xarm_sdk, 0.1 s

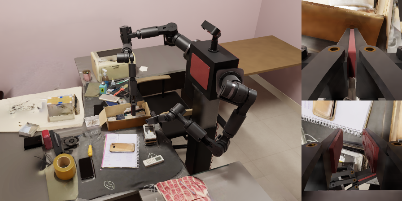R 462 -26 167, 12 37 -92, -10 -92 -38, 27. L 361 -41 63, 13 -77 -62, -99 -15 -1, 0. Camera 869 1408 1282, -29 -77 -56, -94 35 0
right.set_servo_cartesian([462.4, -26.2, 166.6, -157.4, -4.5, -7.8])
right.set_gripper_position(270)
left.set_servo_cartesian([360.6, -40.8, 62.5, -179.4, -51.7, -81.6])
left.set_gripper_position(0)

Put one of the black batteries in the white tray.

right.set_servo_cartesian([462.1, -26.2, 166.4, -157.4, -4.4, -7.8])
right.set_gripper_position(262)
left.set_servo_cartesian([360.5, -40.7, 62.4, -179.4, -51.7, -81.6])
